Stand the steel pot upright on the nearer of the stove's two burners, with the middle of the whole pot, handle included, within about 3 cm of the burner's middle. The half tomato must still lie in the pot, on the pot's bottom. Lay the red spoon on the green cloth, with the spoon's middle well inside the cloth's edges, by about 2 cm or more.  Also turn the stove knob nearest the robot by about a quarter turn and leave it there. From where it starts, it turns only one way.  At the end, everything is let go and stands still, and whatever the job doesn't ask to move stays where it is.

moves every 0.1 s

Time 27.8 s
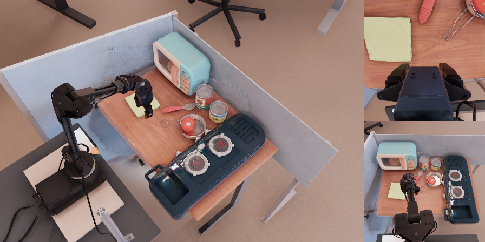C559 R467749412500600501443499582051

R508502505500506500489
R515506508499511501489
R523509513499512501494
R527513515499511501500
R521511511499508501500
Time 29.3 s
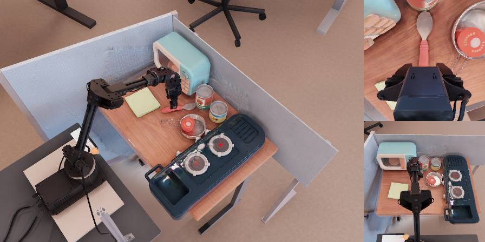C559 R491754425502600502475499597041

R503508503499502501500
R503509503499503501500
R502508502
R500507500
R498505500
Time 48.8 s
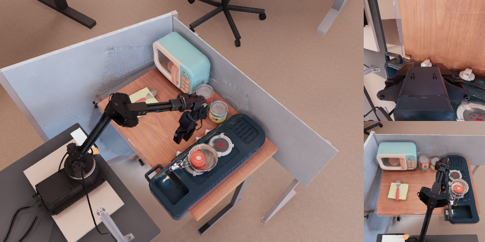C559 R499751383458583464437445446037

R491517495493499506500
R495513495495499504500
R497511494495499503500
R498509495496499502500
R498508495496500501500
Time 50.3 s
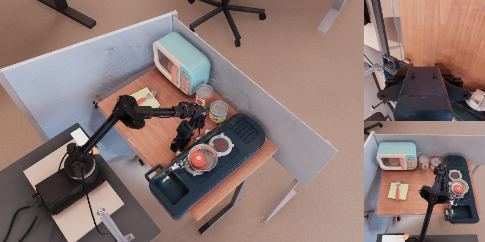C559 R496761380451575456443434450037

hold
hold
R499501497498500502500
R499503495496500505500
R499504495496500505500
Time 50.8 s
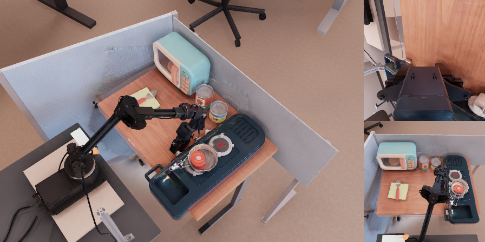C559 R495762378448572453446430453037

R499503497494500508500
R499501499492500510500
R501503499495499506500
R503502498
R503499499501499500494
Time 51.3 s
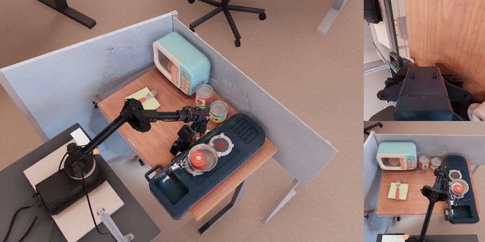C559 R495763377442562448452422460036

R502500500501500501494
R501500500500500501488
R501499500501500500488
R501498500501499500488
R501499500501499500488
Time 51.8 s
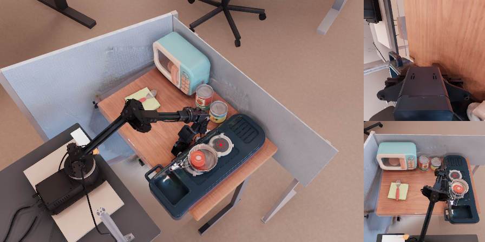C559 R495763376442562448452422460026

R501499501501500500494
R500499501500500501494
R500499501500499500494
R500499500500500500504
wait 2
R500500501506500494500
R499499502511500488500
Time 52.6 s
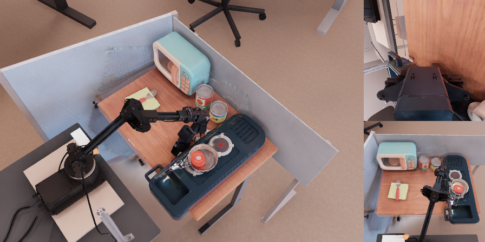C559 R496763376445566449449425458026

R500499502514500484500
R500499501514501483500
R500499500514501483500
R500499500514501484500
R500499500514501484500
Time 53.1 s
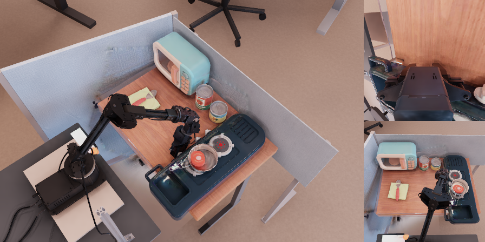C559 R496764376468589467433454442026

R500499500514501484500
R499499500514502484500
R500499500514502484500
R500499500513502484500
R500499500513502485500
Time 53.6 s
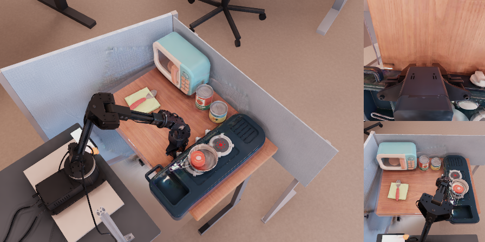C559 R496764377494599489425489435026

R499498500514501484500
R499498499514501484500
R499499499513501486500
R499499499511501488500
R499499498510502488500
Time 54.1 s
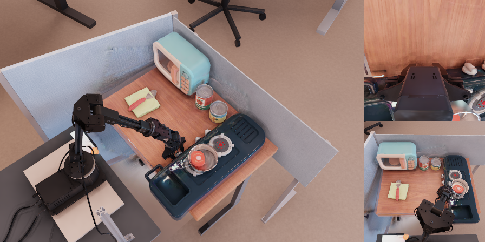C559 R497764377519597513427522436026

R498500499510501488500
R499499499509501489500
R498500498507501491500
R498500498507502492500
R499500498506502492500
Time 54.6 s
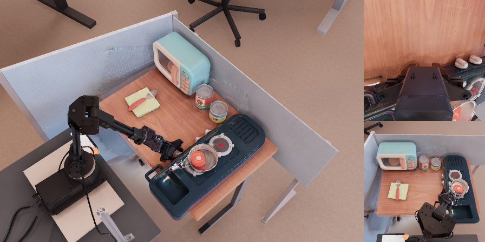C559 R497763378536589528433545441026

R498500498503502496517
R498500498500501499516
R498500499500502500511
R498501499
R498501499
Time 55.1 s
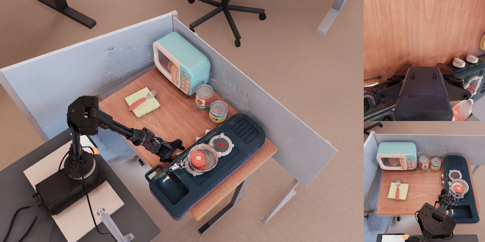C559 R497763377538588530435548441042

R498501499
hold
hold
hold
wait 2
R496499503
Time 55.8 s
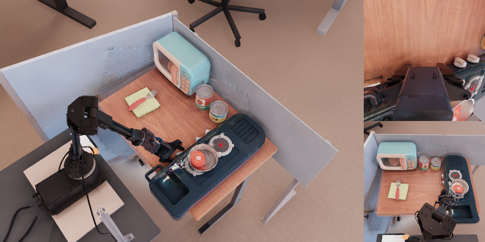C559 R497763377538588529435548442042

R492496507
R488489513
R485483516
R485478517499497499500
R487475516500497499500
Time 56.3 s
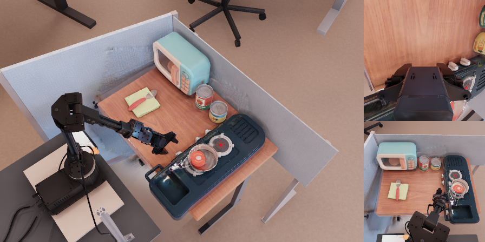C559 R491756382539588528431548446042

R492484511500496499500
R496494505499497500500
R497501502
R497501502
R498501501
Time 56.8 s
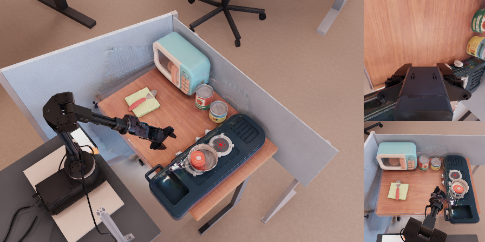C559 R490753384540587528433549445042

hold
hold
hold
hold
hold
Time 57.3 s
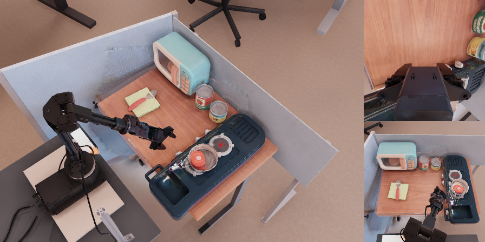C559 R489753384539588528433548444042

hold
hold
hold
hold
hold
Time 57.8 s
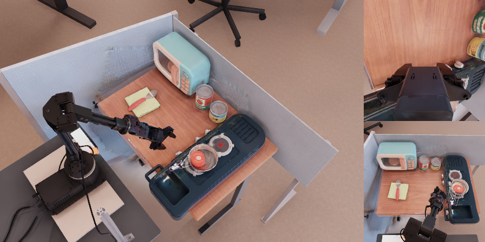C559 R489753384539588529433548444042

hold
hold
hold
hold
hold
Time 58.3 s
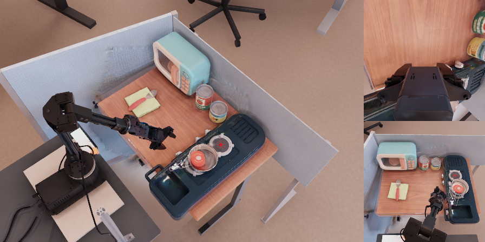C559 R489753384539588529433548444042

done
